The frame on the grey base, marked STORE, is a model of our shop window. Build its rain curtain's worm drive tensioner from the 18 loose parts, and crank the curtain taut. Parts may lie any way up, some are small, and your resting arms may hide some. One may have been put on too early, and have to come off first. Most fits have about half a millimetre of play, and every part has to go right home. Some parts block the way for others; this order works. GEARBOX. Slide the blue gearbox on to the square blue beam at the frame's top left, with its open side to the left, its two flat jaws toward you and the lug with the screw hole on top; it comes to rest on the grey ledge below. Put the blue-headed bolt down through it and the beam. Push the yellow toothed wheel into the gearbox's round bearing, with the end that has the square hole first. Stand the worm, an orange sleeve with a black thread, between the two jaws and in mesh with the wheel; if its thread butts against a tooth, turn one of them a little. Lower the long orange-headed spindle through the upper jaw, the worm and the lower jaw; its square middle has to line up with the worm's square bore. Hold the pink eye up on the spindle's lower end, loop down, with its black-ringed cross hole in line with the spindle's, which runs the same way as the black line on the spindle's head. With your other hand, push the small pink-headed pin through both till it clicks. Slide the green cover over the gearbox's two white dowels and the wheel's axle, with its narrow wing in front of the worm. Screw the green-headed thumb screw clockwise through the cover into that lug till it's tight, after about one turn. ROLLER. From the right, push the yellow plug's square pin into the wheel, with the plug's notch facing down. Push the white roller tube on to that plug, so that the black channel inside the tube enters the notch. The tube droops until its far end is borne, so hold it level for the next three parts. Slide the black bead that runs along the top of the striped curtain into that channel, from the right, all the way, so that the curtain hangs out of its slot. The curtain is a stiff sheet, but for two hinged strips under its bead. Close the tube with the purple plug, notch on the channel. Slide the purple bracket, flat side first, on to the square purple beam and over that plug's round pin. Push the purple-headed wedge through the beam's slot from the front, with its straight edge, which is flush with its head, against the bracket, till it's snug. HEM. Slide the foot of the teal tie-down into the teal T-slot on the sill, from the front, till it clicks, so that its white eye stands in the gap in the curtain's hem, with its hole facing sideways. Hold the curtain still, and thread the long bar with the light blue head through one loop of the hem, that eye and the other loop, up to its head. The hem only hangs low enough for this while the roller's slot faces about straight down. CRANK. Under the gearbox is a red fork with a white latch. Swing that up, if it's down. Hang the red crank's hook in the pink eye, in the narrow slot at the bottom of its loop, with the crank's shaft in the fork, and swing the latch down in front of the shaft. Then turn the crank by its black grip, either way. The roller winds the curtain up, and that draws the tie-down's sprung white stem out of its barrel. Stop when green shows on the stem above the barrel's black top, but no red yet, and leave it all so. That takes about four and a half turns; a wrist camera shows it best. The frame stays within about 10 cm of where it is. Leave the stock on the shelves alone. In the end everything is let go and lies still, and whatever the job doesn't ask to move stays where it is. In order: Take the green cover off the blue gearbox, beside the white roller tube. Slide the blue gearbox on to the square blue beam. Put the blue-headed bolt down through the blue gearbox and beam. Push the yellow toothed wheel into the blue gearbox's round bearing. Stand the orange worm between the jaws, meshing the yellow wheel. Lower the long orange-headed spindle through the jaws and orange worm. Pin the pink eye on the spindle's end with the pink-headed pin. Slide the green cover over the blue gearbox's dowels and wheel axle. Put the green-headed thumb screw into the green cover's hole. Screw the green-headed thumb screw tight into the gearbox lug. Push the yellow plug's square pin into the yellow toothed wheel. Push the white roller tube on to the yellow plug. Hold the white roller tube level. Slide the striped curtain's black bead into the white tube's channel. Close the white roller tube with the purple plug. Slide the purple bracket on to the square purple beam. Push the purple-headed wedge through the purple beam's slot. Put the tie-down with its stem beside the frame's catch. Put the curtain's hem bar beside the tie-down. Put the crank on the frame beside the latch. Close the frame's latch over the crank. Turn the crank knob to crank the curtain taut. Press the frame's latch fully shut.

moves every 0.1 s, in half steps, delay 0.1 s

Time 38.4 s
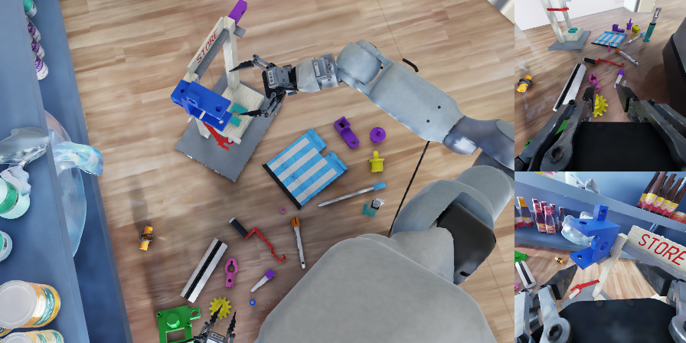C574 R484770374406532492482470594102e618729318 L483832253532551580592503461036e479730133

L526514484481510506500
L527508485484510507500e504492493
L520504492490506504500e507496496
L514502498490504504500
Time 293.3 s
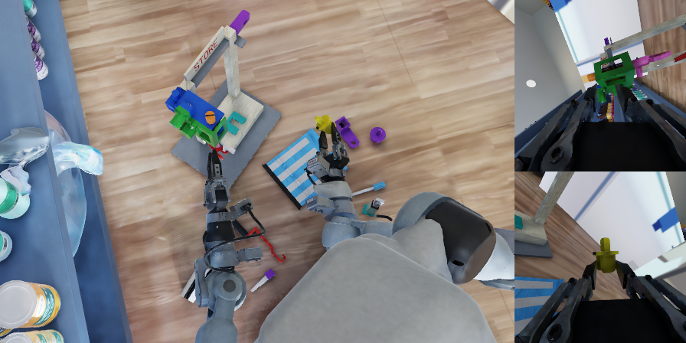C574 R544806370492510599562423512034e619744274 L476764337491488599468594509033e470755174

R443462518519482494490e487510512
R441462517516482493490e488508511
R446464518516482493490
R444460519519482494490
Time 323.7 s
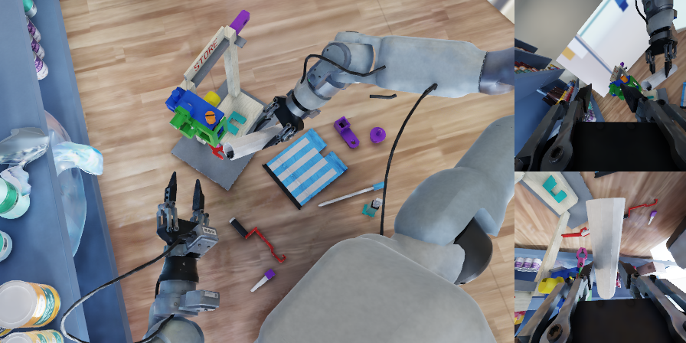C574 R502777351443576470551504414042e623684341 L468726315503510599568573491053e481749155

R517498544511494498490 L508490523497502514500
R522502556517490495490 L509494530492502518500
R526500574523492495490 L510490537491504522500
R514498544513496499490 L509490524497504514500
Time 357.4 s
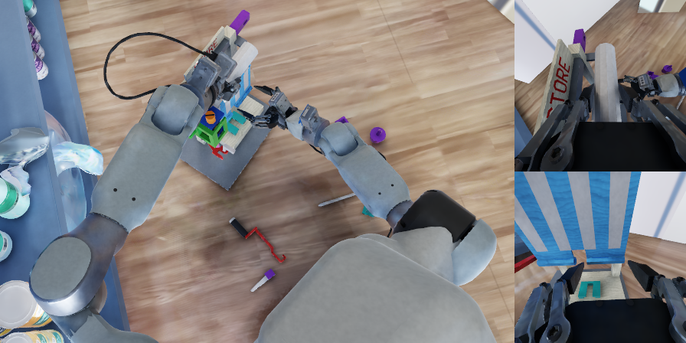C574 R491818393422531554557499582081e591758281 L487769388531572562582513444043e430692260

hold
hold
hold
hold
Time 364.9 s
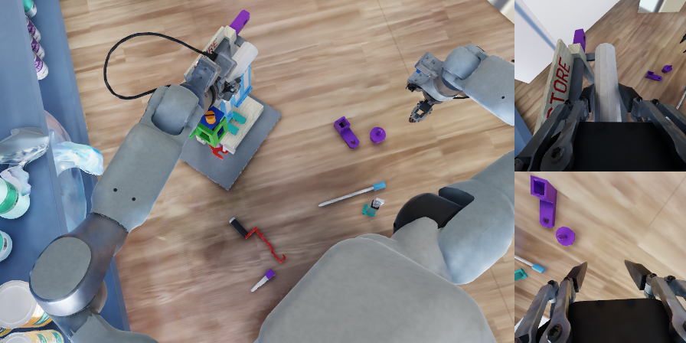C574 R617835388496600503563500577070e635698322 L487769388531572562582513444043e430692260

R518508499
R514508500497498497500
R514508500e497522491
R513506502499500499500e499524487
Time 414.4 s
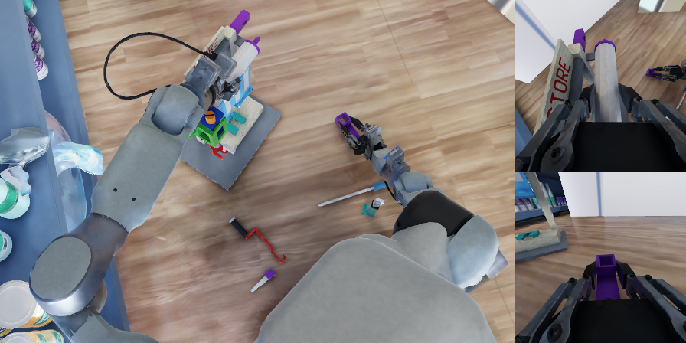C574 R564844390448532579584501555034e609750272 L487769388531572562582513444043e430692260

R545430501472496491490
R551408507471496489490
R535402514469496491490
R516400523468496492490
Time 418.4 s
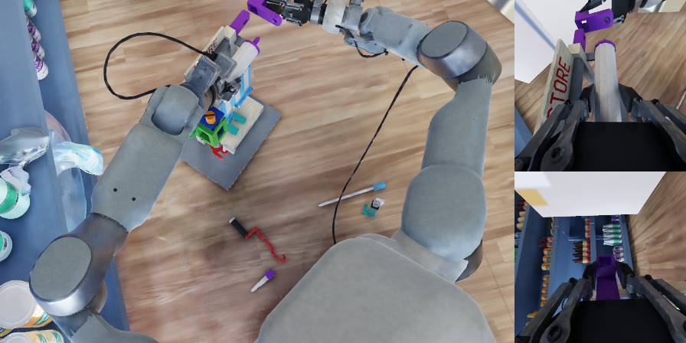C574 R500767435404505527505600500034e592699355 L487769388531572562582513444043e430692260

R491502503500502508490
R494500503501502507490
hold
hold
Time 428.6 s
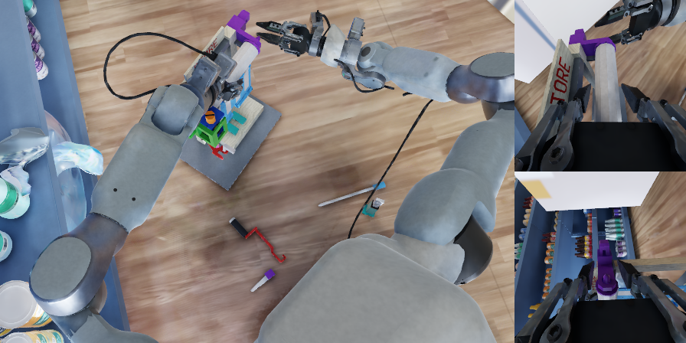C574 R500767416405501530501600500044e612704343 L487769388531572562582513444056e430692260

R497500497
hold
hold
hold
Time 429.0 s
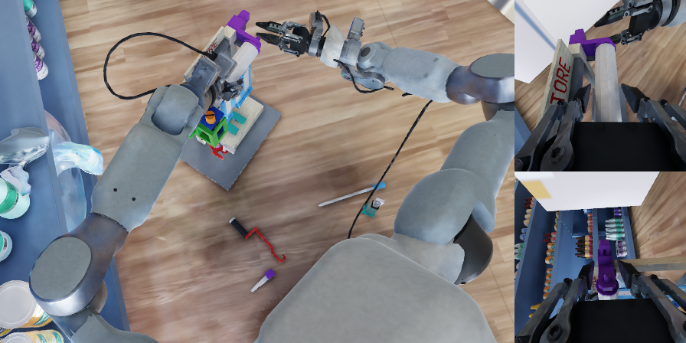C574 R500767416405501530501600499044e612705343 L487769388531572562582513444056e430692260

hold
hold
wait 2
L501484501500500500492
L503468503500500500492
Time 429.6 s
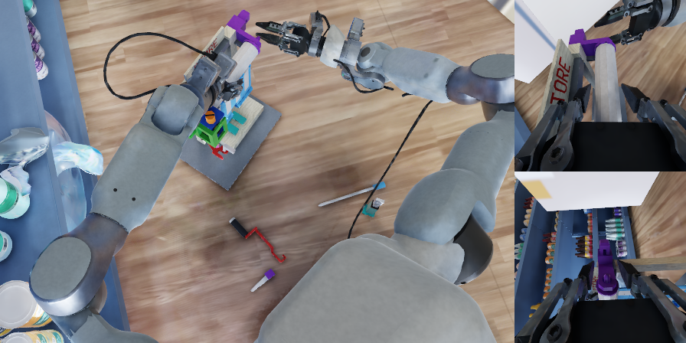C574 R500767416405501530501600499044e612705343 L487769388531572562582513444055e430692260

L505456506500500500494
L505456506
L506474503
L508490500e500484503
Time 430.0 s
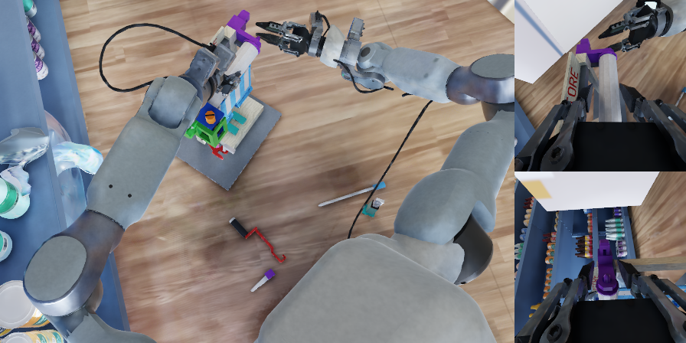C574 R500767416405501530501600499044e612705343 L487761389530572562582513445049e430689260

L507502499e500490503
L504502499
hold
hold
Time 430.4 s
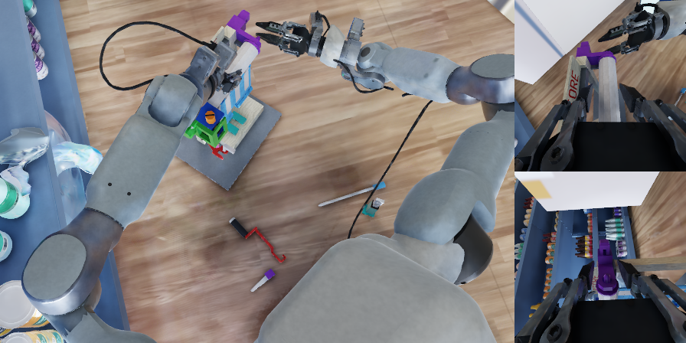C574 R500767416405501530501600499044e612705343 L487761389531572562582513444049e430689260

hold
L541494494502508487500e502520496
L609472485508522468500e505558490
L619464481508524462500e507568488
L565478488504512477500e506540492
L513492499502500493500
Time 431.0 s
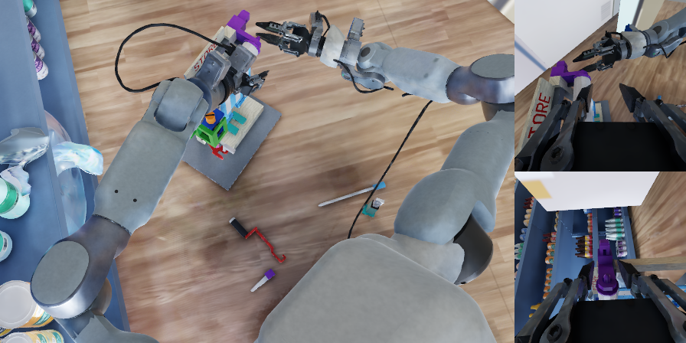C574 R500767416405501530501600499044e612705343 L505756386551562559575501434049e431696259

hold
hold
hold
L506502500500502497500e501508499
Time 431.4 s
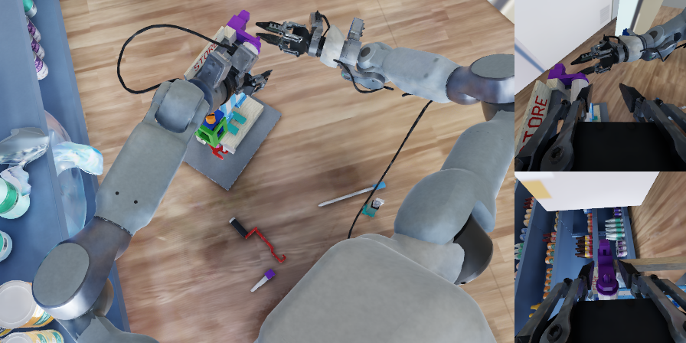C574 R500767416405501530501600499044e612705343 L505756386551562560576501435049e431699258

L527512494503504492500e506536492
L554524485508504482500e513574479
L582532470512506472500e524608464
L590534462514504465500e537630449
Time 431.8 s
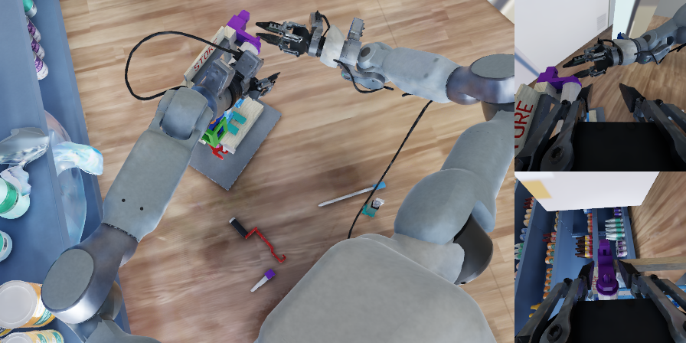C574 R500767416405501530501600499044e612705343 L514759384559552562573498432049e434710254

L589534458514502462500e552642435
L579532453515498464500e566642421
L562530450515494464500e575634410
L548530446515490467500e579618403
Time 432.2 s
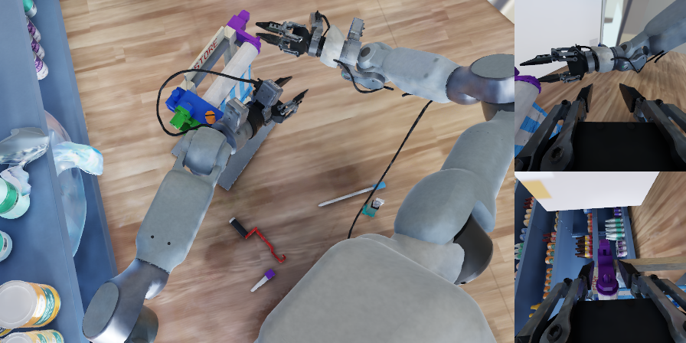C574 R500767416405501530501600499044e612705343 L530766375568529567572489431049e445735241

L531532449512488472500e581598405
L521532450508490479500e573574415
L511524462505490485500e559552434
L505514476505494490500e537528457
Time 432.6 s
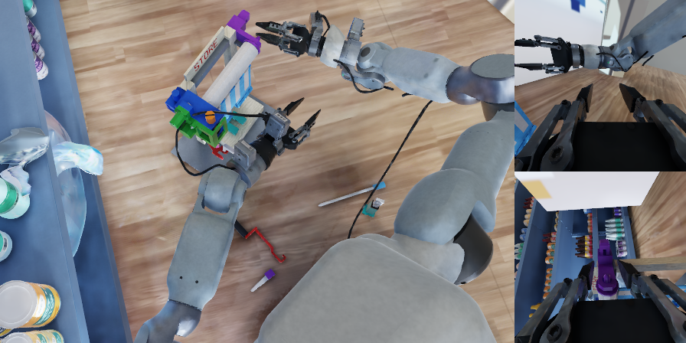C574 R500767416405501530501600499044e612705343 L534772366566515573575483436049e458751226

L502504490e516512482
hold
hold
hold
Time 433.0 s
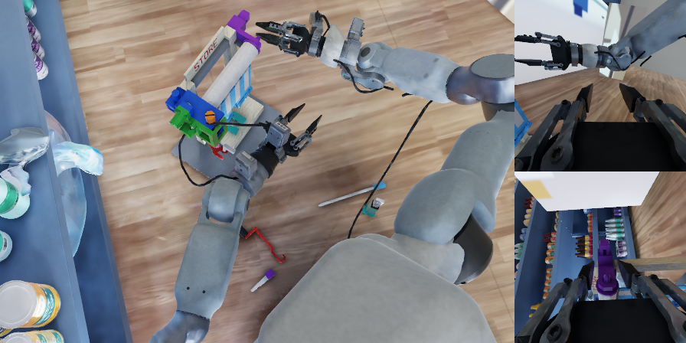C574 R500767416405501530501600499044e612705343 L535772365566513574575482436049e461754222

hold
L499510493499500501500e502502493
L494532473496502507500e501508475
L485564443494504514500e502512449
L476592416492506521500e504516425
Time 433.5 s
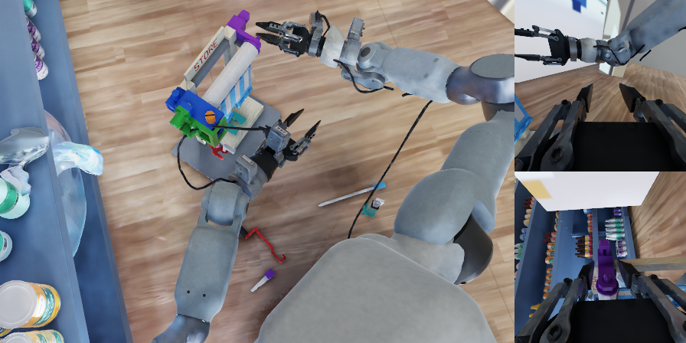C574 R500767416405501530501600499044e612705343 L533779360566518573575486435049e462755216

L471618387486508526500e506516407
L463632364482510531500e509512393
L457640343479512536500e511506383
L450642327476512539500e512498379
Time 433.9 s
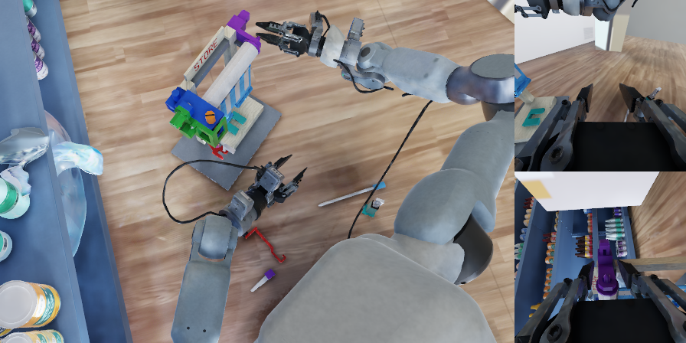C574 R500767416405501530501600499044e612705343 L525807333564542564572496431049e463757197

L448636316473514539500e511488380
L441624311471514536500e511480386
L438606317472512534500e509474396
L439586333475512532500e509472407
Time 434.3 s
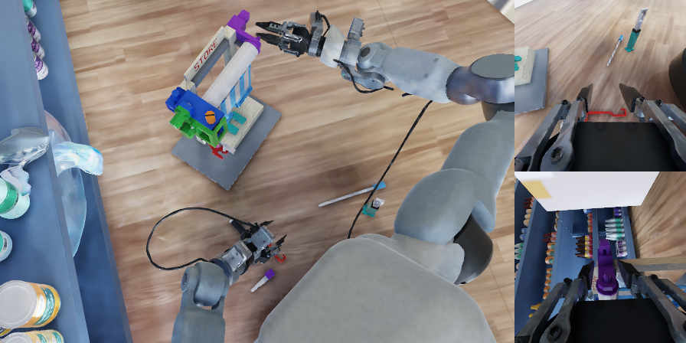C574 R500767416405501530501600499044e612705343 L512834295554571546565501424049e465754176

L449562355478512526500e507472425
L460540393482508519500e503478445
L477520437490504512500e502486468
L492504477e502494487
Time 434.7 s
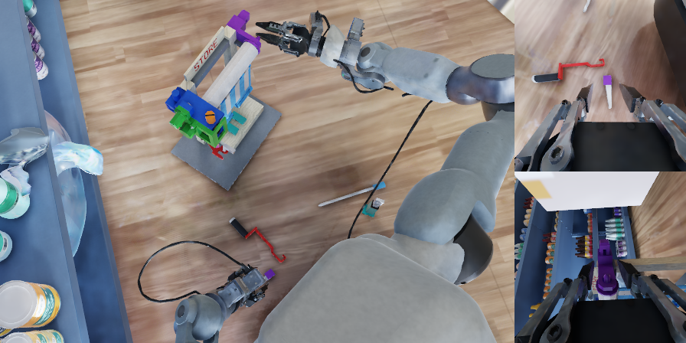C574 R500767416405501530501600499044e612705343 L503845272545583533560500420049e465750164

hold
hold
hold
hold
L510520507500500500488
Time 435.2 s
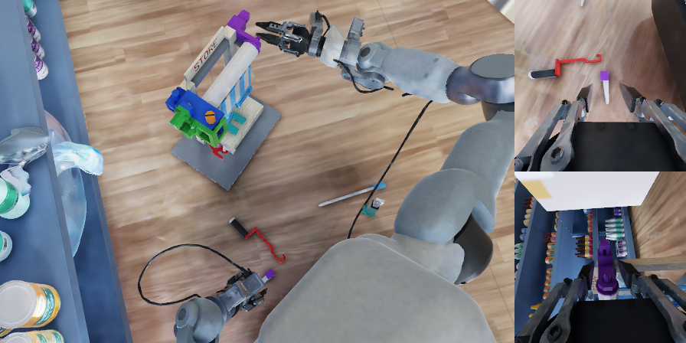C574 R500767416405501530501600499044e612705343 L504844271544583533559500420049e466750163

L517536515500500500488
L522538515500500500491
L515532513
L514526512
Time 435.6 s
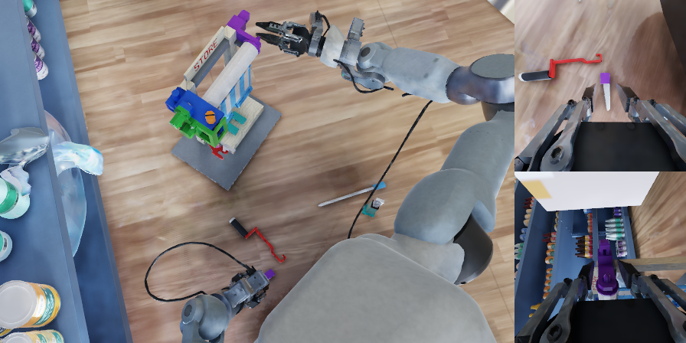C574 R500767416405501530501600499044e612705343 L507851273544584533560500420037e468752166

L512522510
L507514507
L505510506
L505510509
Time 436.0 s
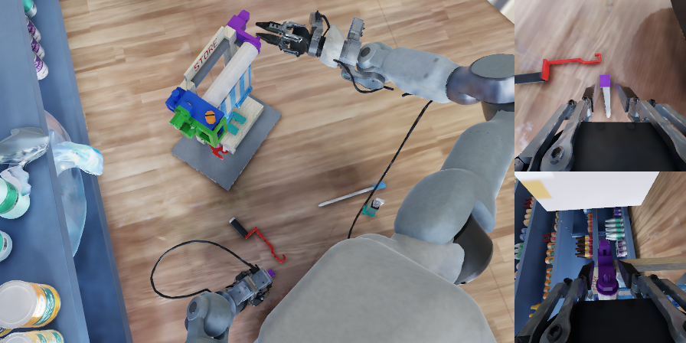C574 R500767416405501530501600499044e612705343 L508854274544584533560500420037e470753168

L510512510
L508514509
L508514509
L505510506
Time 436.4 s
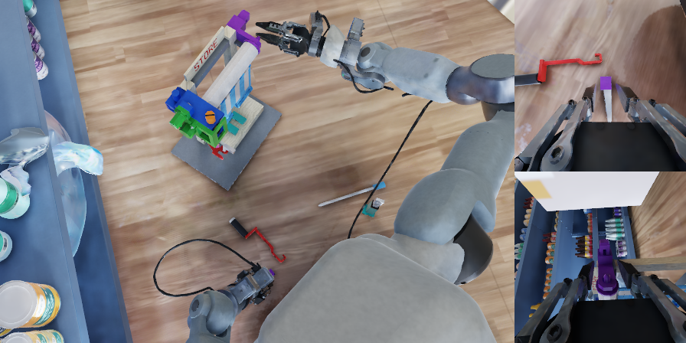C574 R500767416405501530501600499044e612705343 L509856276544584533560500420037e471754169

L504504504
L501500504
L501500504
L501500504
hold
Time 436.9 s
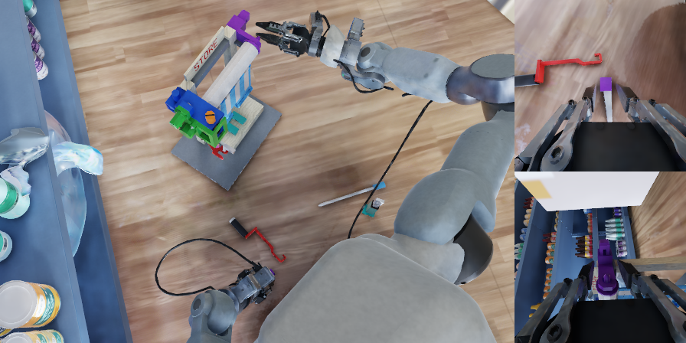C574 R500767416405501530501600499044e612705343 L510857276544584533560500420037e471754170

L501500501500500500464
L501500501500500500464
L500500500500500500475
L500500500500500500482
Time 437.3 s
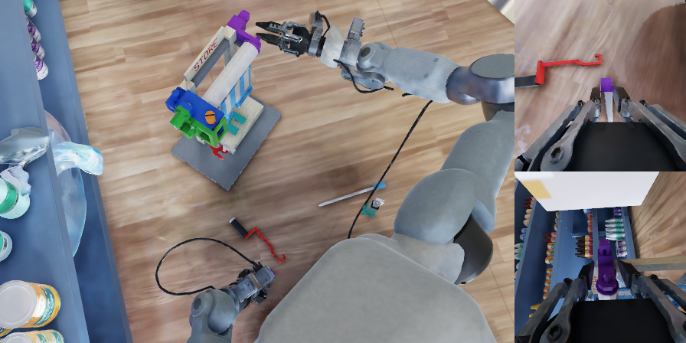C574 R500767416405501530501600499044e613705343 L510857276544583533560500420019e471754170

L500500500500500500482
L500500500500500500482
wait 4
R512506472502490496485 L500490500
R522512444503480494485 L500480500
R532516434503480492489 L500472500
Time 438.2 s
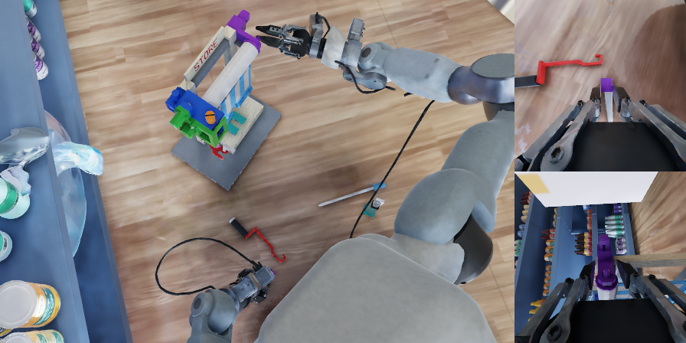C574 R501768410403502523503600501032e614703342 L510855276544584533560500420020e471754170

R532518434503482492500 L501472499
R532516432504482493500 L501472499
R529518432504482493500 L501472499
R529518432504482493500 L498458507506494497490
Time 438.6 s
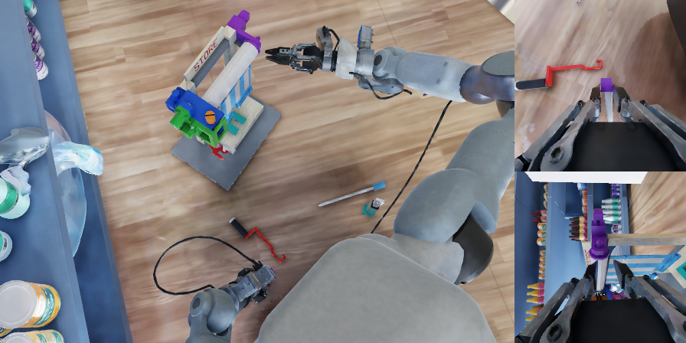C574 R507771397401507510508600505030e617699342 L510850276544584533559500420020e470753167

R528516433503482494500 L497442517511488495490
R529518432503484494500 L497436520514484495490
R528518430506484495500 L498438530514486495490
R526518429506484495500 L500440533511488495490
